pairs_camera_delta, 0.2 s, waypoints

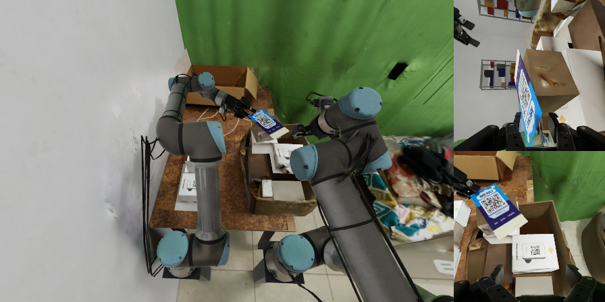R 313 -57 716, 3 17 98, 100 5 -4, 87. L 139 -201 991, 89 46 -3, -24 52 82, 42. Camera 962, -2 -62 -78

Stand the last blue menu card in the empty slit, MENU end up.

L: position x=+6 y=+1 z=-2 grip=+1
